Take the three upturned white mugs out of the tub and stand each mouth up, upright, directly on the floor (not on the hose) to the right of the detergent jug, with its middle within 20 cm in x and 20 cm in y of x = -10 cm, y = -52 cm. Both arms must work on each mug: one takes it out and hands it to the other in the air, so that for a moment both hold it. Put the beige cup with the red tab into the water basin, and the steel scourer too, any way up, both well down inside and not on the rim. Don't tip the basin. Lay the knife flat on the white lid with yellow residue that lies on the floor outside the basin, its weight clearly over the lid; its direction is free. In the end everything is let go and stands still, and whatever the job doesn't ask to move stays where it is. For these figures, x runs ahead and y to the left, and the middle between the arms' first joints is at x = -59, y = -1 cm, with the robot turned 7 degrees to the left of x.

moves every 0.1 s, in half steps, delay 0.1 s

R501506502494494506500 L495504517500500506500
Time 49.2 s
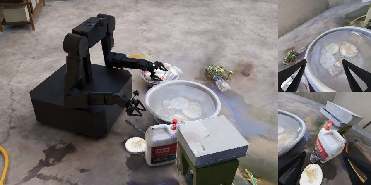C534 R509758576587535466476469408099e391754599 L550759690589536471459534416099e447752751

R501516504488486513500 L492506537501498515500
R505520502480480520500 L487508560503496520500
R506520498476478523500 L483504578506496521500
R508524499476476523500 L482502581506496523500
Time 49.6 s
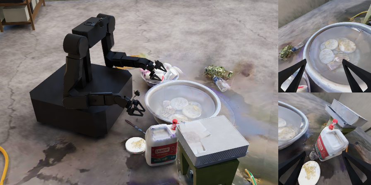C534 R510760578587541471489460409100e391752594 L548763696583548472456528415099e446751755

R506528498475478526500 L482502579506496523500
R506530498475478526500 L483500576504498522500
R508526499476476523500 L481502577504498524500
R505528496475476526500 L482504581507496525500
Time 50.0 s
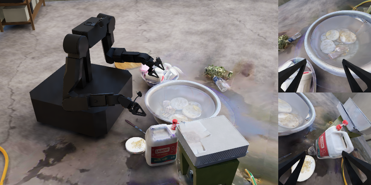C534 R511765580583551479511447416100e394748584 L544766710573563474453519414099e445746765

R504528494475478526500 L483502576506496523500
R507528495475478524500 L483504576506498523500
R507528495475478526500 L481508577505498526500
R505530496475478526500 L483510583507496525500
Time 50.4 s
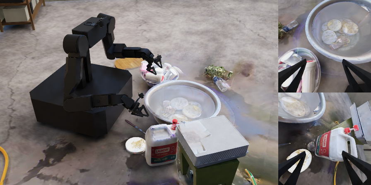C534 R512770582577562483534438430100e399744576 L540767722560576475451510413099e444740774

R506526494476478523500 L484518585508494527500
R502528495477478525500 L482522585508496529500
R504528492475478526500 L482520585506496530500
R506528492475478526495 L483518589508494529500
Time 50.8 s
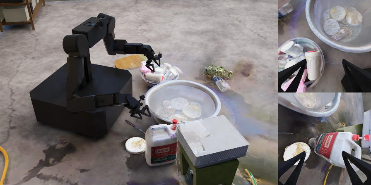C534 R513774584568571485556436447100e406740569 L537770735544587477451502413099e445734781

R506528492475478526495 L482518587508494527500
R503528490475478524500 L481522583506496528500
R503528490476478523500 L482526585506494530500e517440547
R503530490475478526500 L488540572507494525500e524448538
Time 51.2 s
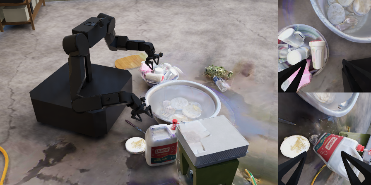C534 R514778585560578484571439466094e414736566 L533772747530593478453495412099e446727787

R504528488475480526500 L492556560510498522500
R506526492477480525500 L494562525504498516500
R505528496477478525500 L499558503501498508500
R508528506477478525500 L508526493e514502497
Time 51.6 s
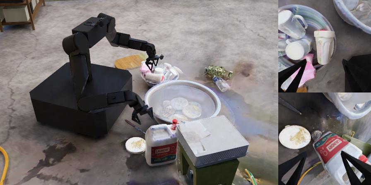C534 R514784584547586479586450490094e425731563 L532782758517597482456491410099e450721792

R511528507479478525500 L500512494e510494503
R511526507479478525500 L500502500
R507526502477478525500 L504496505
R508526504477478525500 L505494507
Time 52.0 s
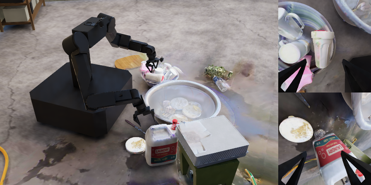C534 R516788585537589472593465512094e436728564 L532785756517597481457490410099e451722791

R506528504477478525500 L505496507
R508528504477478525500 L504496505
R507528502477478525500
R508530499477478525500 Le506488506
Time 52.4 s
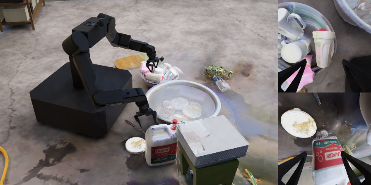C534 R517793587527589464594485532094e448724568 L532785757517597482456491410099e452721792

R509532495477478525500e577460530 Le507488508
R508536487478482521500e568462531 L501498504
R507534478482488515500
R503534478487492511500
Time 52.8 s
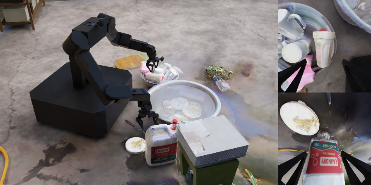C534 R519800587520587456589502546094e461717573 L532785757516597482456491411099e453720792

R501526480491494510500
R507516483493498505500
R509510484
R505510485
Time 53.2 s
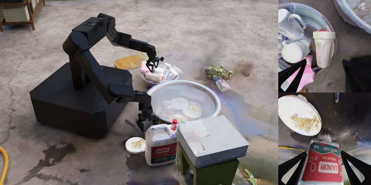C534 R519804585518587453587508549094e465716576 L532785757517597482456491410099e453720792

R503512484
R504512488
R506510487
R506504492
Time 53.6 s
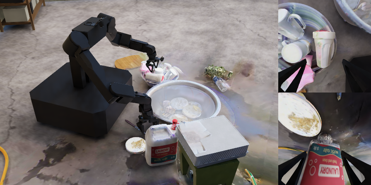C534 R519807583518587453587508549094e466716577 L532785757517597482456491410099e453720792

R504500492 Le504492505
R504498494 Le504492505
R505496496
R505496496 L501496504
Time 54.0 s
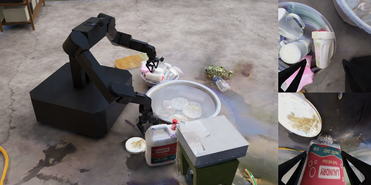C534 R519808583518587453587509549094e466716578 L532785756516597482456490410099e453719793

R505496496
R503498497
hold
hold
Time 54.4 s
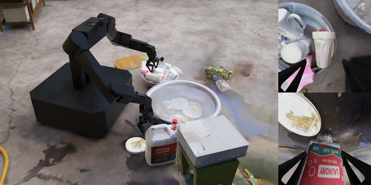C534 R520808582518586453587509549094e466716578 L532785757516597482456491410099e453719793

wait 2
R503516490501498497500 L502516499499502498500
R504532482502494495500 L506530498
R501548468501494496500 L506554498501502502500
R498556460501494496500 L509564497501502502500
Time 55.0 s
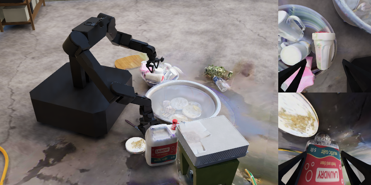C534 R522810582522586454586505551094e467716579 L533786756518597482455491411099e454719793

R491542469 L504552492
R485544476 L496550489498498505500
R493544486 L502546489
R495540485 L503544486
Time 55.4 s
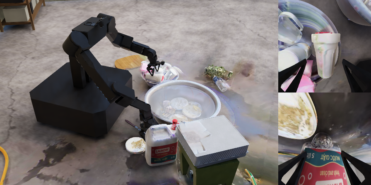C534 R525818576527586456584502554094e468718582 L535795757518597483453493412099e457722790

R489536483 L500540487
R486526484 L497530491
R485524488 L499526492
R491524493 L499524490
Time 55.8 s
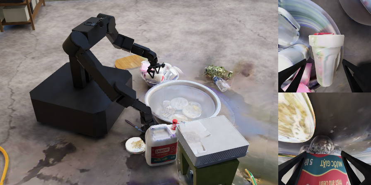C534 R526822573526586455584502554094e470720588 L536799756518597482454492412099e458724788

R489524493 L500526487
R489524493e499514520 L498526488
R488524490 L498526488
R485526493 L498524488
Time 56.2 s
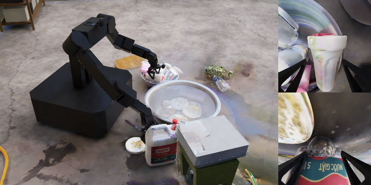C534 R527825572527585455583503555094e471721592 L536802756518597482454493412099e459725787

R484518497 L498518488
R484512497 L496514489
R485512501 L496512489
R486512503 L496512489
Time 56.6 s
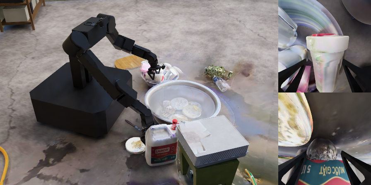C534 R527826571526585455584503554094e472722595 L536803756518597482454492412099e460725786

R485510501 L496512489
R486512503 L496512489
R488510502 L497510491
R493504498 L501504496
hold
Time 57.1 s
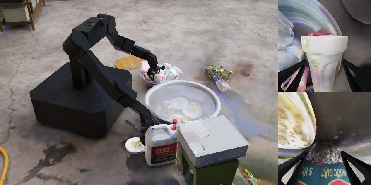C534 R525827571525586455584504554094e471723596 L536804754517597482454491412099e460726785

hold
hold
hold
R500500500501500497460 L498502501500500500460
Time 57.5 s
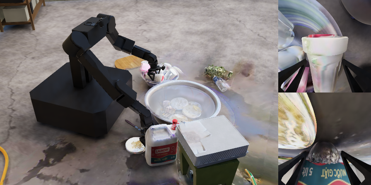C534 R525827571525586455584504554094e471723596 L536804754517597482454491411099e460726785

R499500498501500497460 L498500501500500500460
R497500499502500499460 L498500501500500500460
R498500501500500500460 L501500502500500500460
R501500504502500499460 L498500501500500500460
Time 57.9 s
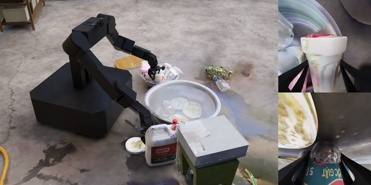C534 R525827571526585455584503554070e471723594 L536804754517597481454491412081e460726785

R501502504502500499460 L499500503500500500460
R496472508 L498484501
R493444515 L499466503
R503422531513506495490 L503438501
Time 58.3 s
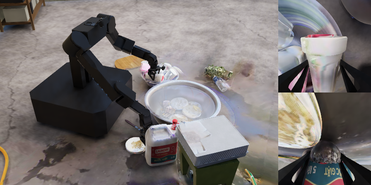C534 R522826571523585453585506552070e469722590 L536804754516597482454491412081e460726786

R520406544521516488490 L504416499
R527418556526520484490 L522414490500492494490
R519438548527524486490 L535420475498482494490
R512452534526528489490 L543436448492476494490
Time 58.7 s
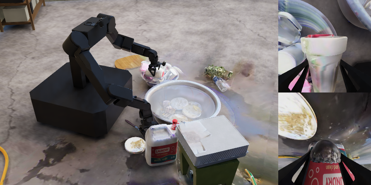C534 R522811577521590461592496539070e462718575 L536793754515598484460492409081e458725787

R506460528524530489490 L557444433488472491490
R501464532524530491490 L560450423488470490490
R505464537524530491490 L558454430490470491490
R515456541524530489490 L556458431489474493490e545520458
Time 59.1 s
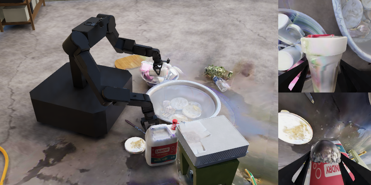C534 R523803583519594472598485516070e456720571 L545786745520597485483488402081e462730780

R519452546524530489490 L559462432491474493490e552514460
R522452556524530489490 L554468436494478494490
R528452566526528491490 L552474431492480494490
R523468560519516493490 L532486448493488498490
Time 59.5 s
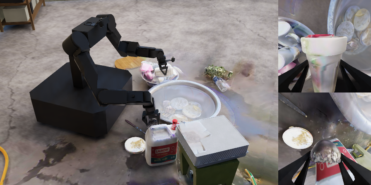C534 R525793589519596481597479490070e451725571 L555780735526595485503484401081e471734772

R525468553516514492490 L532494454495486498490e538502469
R521464554519520493490 L536502459497478499490e542502464
R519472546515514495490 L530496464497488499490
R523472558516514492490 L528502447495488498490
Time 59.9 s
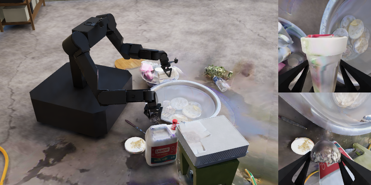C534 R529786598521597490594477475070e450730576 L561780726529595485515481403081e477737764

R523470560519522493490 L526514448496478499490
R530472577524526491490 L529520428492476501490
R533476586524528491490 L529520420492478501490e534514424
R526490584524528491490 L523526428494478500490e529512428
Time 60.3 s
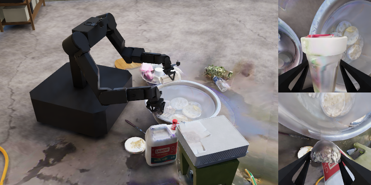C534 R534781607525597497587477456069e451735584 L566783715531594487530477407081e482740752

R525502582526528491490 L521528435496478499490
R519518578524528491490 L516532431494478500490
R518526574523528494490 L515532429494478502490
R516538573523526494490 L517534434494478502490
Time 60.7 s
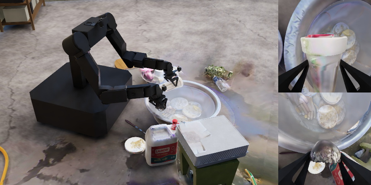C534 R539781621533594508573480434069e450740594 L569789701534594490544475414081e486743737

R514546569521526494490 L520536444494478500490
R508560563521524499490 L518550455494482502490
R504564564519524500490 L514562461495486504490
R506566559517522500490 L511570477496492506490
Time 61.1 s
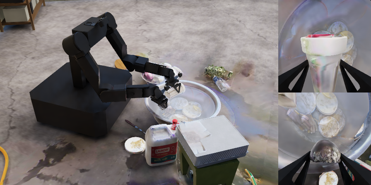C534 R544788632542590515557487419069e449745604 L573797691537593493554473420081e489743723

R507568561517520500490 L510574488496494506490
R507576549514516503490 L509570501499496504490
R503582544510510505490e528488520 L504566501499496504490
R503580526505506507490e539478507 L501546497
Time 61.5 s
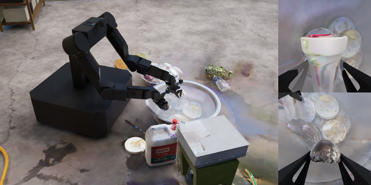C534 R547799642548586520544496410069e450746612 L576811689537593494556472422081e493741717

R505568515498498507490 L499528496498498505490
R512550509 L501514497
R509540514 L499510496
R504536516 L496508499
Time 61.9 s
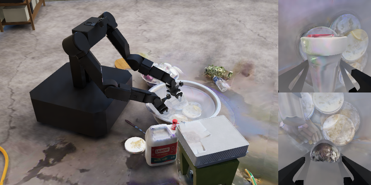C534 R549810643547586520542498409068e456742612 L577815689536593494556473422081e496738715

R500530511 L496506499
R503524508 L496506499
R503520509 L496506499
R504514511 L496506499
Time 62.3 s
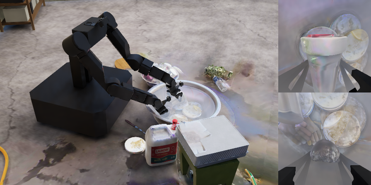C534 R549815644547586520542499409067e460739614 L577815688536593494556473422081e496738715

R502514512 L494506500
R503516509 L494506500
R501514508e534472507 L494506500
R500508506 L496504499
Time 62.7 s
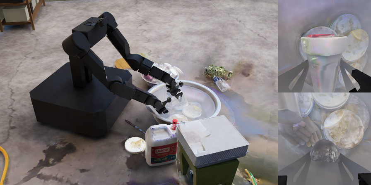C534 R550818645547586521541499409067e464736615 L577815688536593494556473422081e496738715

R499504503494494500490 L497504499
R499504498 L497504499
L494506500
L494506500
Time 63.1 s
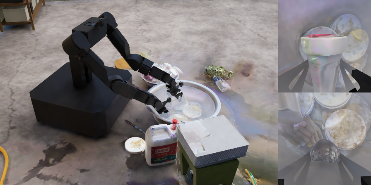C534 R550818646546586521543499410066e466734615 L577815688536593494556473422081e496738715

L496504499
R503496503 L496504499
R504496505 L496506499
R502498506 L496504499
R501498504 L494506500
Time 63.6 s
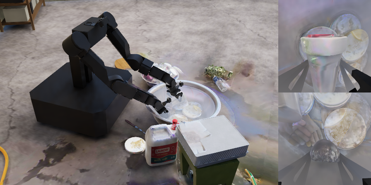C534 R550819645546587520543498410066e466734615 L577815688536593494556473422081e496738715

L496506499
L496504501
L494506500
R500500500500500500514 L496506499499500503519
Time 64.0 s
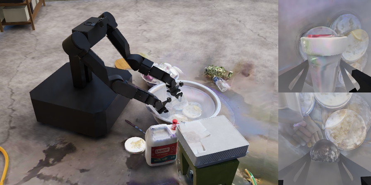C534 R550819646546587520543498410066e467734615 L577815688536593494556473422081e496738715

R499500498500500500512 L496504499499500503519
R499500498500500500511 L496504501499500503518
hold
hold
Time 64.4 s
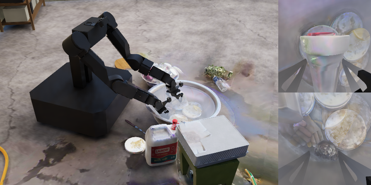C534 R550819646546587520543498410076e467734615 L576816688535593493556473422098e496738715

hold
hold
R492474496 L497470503
R485446495 L491442505
